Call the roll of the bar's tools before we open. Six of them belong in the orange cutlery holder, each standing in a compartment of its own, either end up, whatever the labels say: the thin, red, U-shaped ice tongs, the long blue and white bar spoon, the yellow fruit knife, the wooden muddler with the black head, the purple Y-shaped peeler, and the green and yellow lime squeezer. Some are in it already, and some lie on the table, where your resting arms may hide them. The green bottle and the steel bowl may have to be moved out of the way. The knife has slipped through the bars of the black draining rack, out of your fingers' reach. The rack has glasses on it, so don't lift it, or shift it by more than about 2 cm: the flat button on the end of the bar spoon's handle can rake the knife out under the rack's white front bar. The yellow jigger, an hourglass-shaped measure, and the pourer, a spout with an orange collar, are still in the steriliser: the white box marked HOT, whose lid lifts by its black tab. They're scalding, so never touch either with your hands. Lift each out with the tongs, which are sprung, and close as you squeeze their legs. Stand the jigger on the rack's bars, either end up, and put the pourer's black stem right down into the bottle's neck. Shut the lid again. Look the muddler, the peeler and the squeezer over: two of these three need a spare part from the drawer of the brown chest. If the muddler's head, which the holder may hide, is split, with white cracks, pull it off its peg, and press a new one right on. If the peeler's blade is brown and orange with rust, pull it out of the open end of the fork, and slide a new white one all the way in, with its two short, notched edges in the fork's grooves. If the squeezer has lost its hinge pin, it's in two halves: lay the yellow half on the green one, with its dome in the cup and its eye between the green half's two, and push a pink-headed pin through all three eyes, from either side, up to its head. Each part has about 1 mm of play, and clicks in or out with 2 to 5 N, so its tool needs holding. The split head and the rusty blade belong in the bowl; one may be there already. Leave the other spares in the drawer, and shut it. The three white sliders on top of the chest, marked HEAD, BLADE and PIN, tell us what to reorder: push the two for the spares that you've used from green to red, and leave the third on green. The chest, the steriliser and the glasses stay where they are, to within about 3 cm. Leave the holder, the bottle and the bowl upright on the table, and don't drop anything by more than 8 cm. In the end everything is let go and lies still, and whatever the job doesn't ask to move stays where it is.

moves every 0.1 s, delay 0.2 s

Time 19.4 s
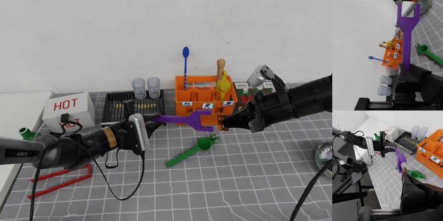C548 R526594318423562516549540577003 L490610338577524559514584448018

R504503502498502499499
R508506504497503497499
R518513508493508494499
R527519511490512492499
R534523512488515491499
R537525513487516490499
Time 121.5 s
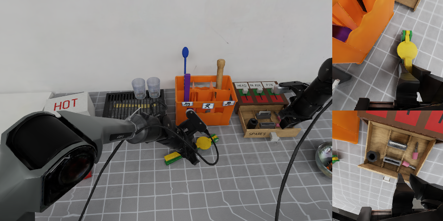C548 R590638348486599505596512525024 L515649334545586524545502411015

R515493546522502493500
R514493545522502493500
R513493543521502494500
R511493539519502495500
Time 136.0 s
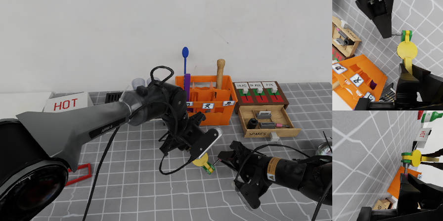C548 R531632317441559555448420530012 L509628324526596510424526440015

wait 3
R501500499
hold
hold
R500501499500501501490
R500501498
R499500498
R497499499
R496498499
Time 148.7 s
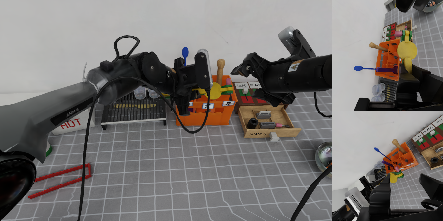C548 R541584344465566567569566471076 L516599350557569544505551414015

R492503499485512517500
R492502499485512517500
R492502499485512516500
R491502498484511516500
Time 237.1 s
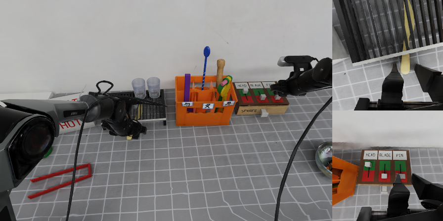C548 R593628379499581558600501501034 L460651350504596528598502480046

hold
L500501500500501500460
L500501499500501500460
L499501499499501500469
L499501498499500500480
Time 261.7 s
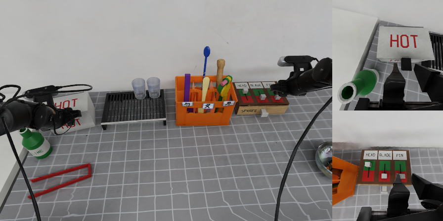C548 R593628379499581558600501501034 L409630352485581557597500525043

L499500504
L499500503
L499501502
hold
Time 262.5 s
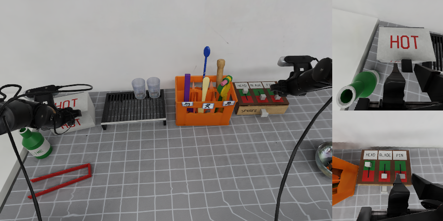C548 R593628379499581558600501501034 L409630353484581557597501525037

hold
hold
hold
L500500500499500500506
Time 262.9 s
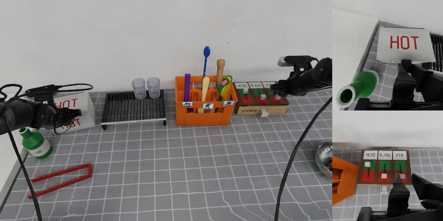C548 R593628379499581558600501501034 L409630354484581557597501526022

hold
hold
hold
hold
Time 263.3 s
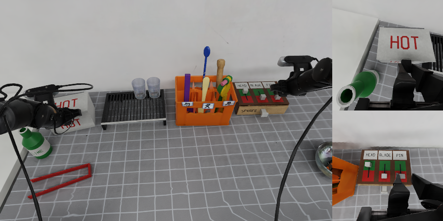C548 R593628379499581558600501501034 L409630353484581556597501526022

L501494501
L501487501
L500476504
L499467506
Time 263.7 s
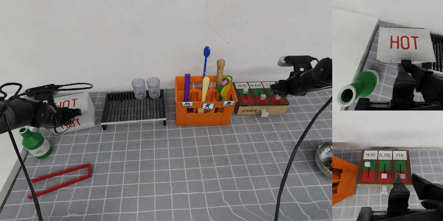C548 R593628379499581558600501501034 L409630353484582556597501526022

L497459510
L496455514504500501500
L495455519505500501500
L494455523506500501500
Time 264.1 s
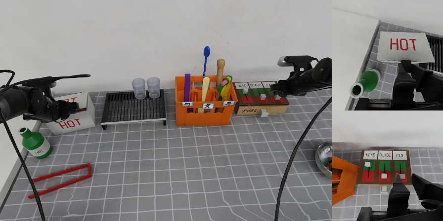C548 R593628379499581558600501501034 L408623354484584552597502526022

L492456528507500501500
L491460531507500500500
L491468532505500500500
L491473532504500500500
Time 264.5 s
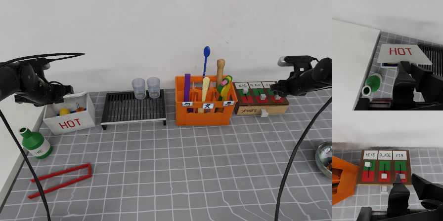C548 R593628379499581558600501501034 L407612361484583553597503525022

L491478534503500500500
L491482534
L490487534
L491491530
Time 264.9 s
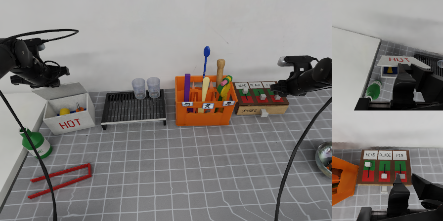C548 R593628379499581558600501501034 L404604371484582555597501526022

L493494524
L494497520
L495498518
L495499516
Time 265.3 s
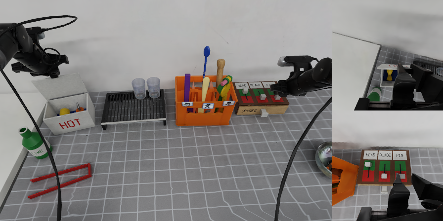C548 R593628379499581558600501501034 L402601380484582555597501526022

L496500514
L497500510
L497500510
L497500510
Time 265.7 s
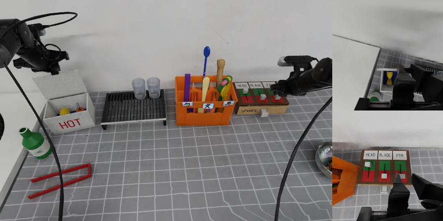C548 R593628379499581558600501501034 L401601384484582555597501526022

L497500511
L497500511
L497500508
L498500505
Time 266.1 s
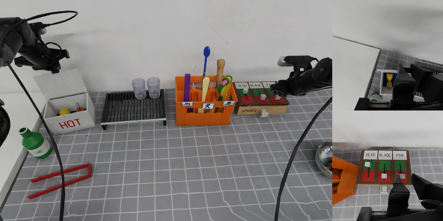C548 R593628379499581558600501501034 L400601387484582555597501526022

L499499503
L499499503
L499499503
L499500503
L499500503
L499500503
L499499502
L499499502
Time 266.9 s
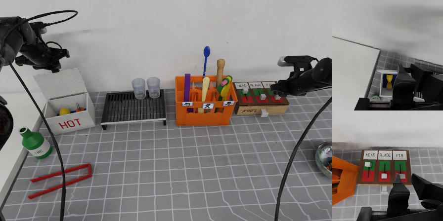C548 R593628379499581558600501501034 L400602388484582555597501526022

L499499501501500501521
L500499501501500501521
L500500499500499500511
L501502496
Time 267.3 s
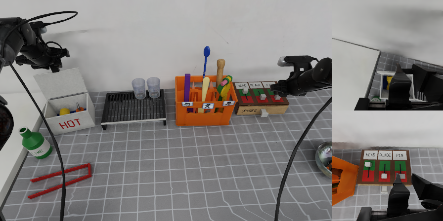C548 R593628379499581558600501501034 L399601389484581557597501525036

L501503496
L501503496
L501501497
L501499497
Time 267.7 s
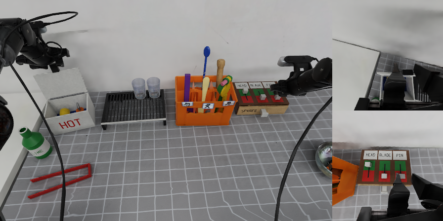C548 R593628379499581558600501501034 L399602390484580557597501525042

L501499498
L500498499
hold
hold
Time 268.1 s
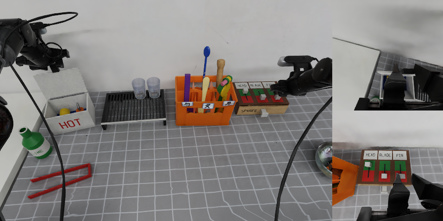C548 R593628379499581558600501501034 L399602389484581556597501526042

hold
hold
L502492497
L504486493
L506479486499502501500
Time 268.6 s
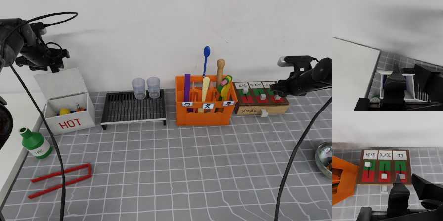C548 R593628379499581558600501501034 L399602389484581556596501526042

L508476480498503502500
L511489478494507504500
L513503478491510506500
L514519478488513509500
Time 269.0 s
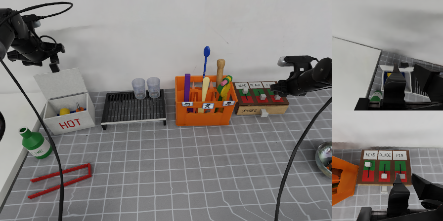C548 R593628379499581558600501501034 L400594384483581556597502526042

L514529478486515510500
L514532477485516510500
L514531476485517510500
L513529475486517510531
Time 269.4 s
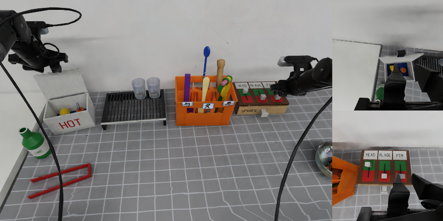C548 R593628379499581558600501501034 L404598376483586548598513512042

L513528474486518510531
L512527473486518509517
L512526472486518509500
L511526471486518508500
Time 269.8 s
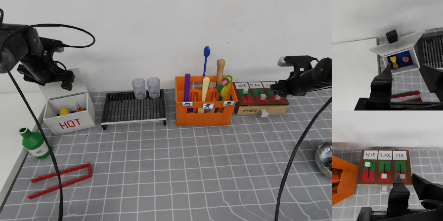C548 R593628379499581558600501501034 L407607367482591537597523490072

L511525470487519508500
L510525469487519507500
L509524469487519507500
L509523470487519507500
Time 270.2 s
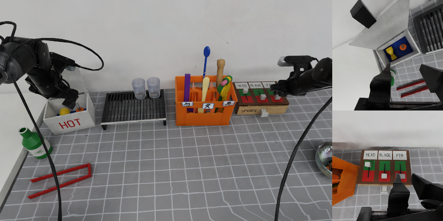C548 R593628379499581558600501501034 L410615357480594526590528468073

L509523470487519507500
L508522469487520506500
L507521468487520506500
L506520467487520505500
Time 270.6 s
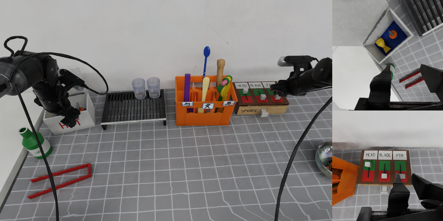C548 R593628379499581558600501501034 L413622346478596516580527446073

L506520466487520505500
L505519465486520505500
L505519465486520504500
L504518465487519504500
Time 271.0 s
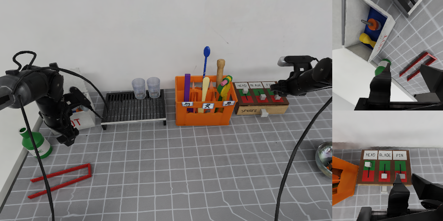C548 R593628379499581558600501501034 L414627334475597506565522427073

L503516467488518503500
L502512475490514502500
L502510480492512502500
L502509482493511502500
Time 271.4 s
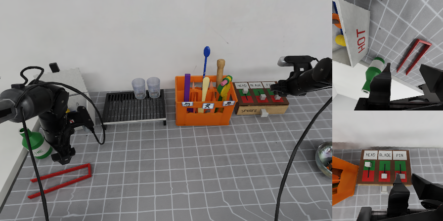C548 R593628379499581558600501501034 L415632323472596498549513414073

L502508483493510501500
L501507486494508501500
L501507488495507501500
L502506490496506501500
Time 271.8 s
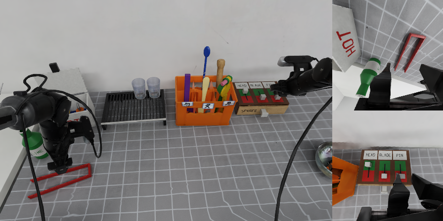C548 R593628379499581558600501501034 L415634317470595494540507409073

L502506491496506500500
L501506490496506500500
L501506490496506500500
L501505492496504500500
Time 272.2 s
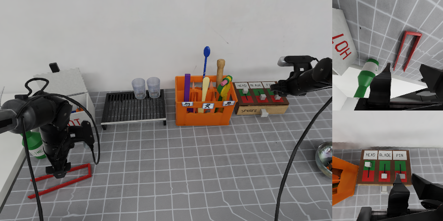C548 R593628379499581558600501501034 L415634315469595493536505407073

L501504495497503500500
L501504496498502500500
L501504496
L501504496
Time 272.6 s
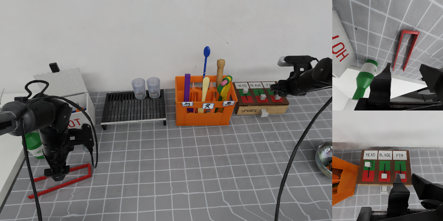C548 R593628379499581558600501501034 L415635313468595492533503406073

L501503497
L501503498
L501502499
L501502499
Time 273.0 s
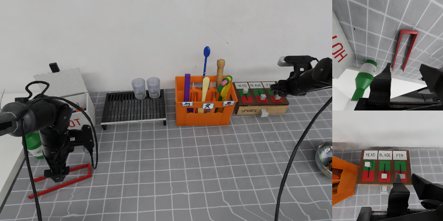C548 R593628379499581558600501501034 L415635313468594491533502406073

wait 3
L498506499500500500493
L495511498500499500493
L493519497
L492521497
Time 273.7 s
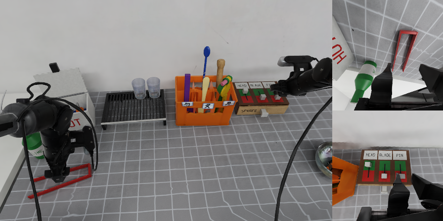C548 R593628379499581558600501501034 L415636312468594491531502405068

L492521497500499501500
L493516498
L494513498
L495511498
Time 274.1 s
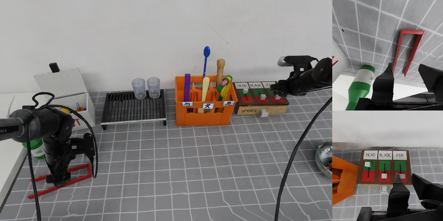C548 R593628379499581558600501501034 L414643311468594491530501405067

L495510498
L495509499
L496506499
L496506499
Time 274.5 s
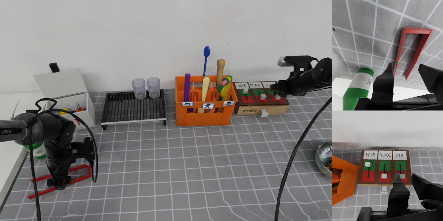C548 R593628379499581558600501501034 L412647311468594491530501404067

L496507498
L496507498
L497504498
L498502499
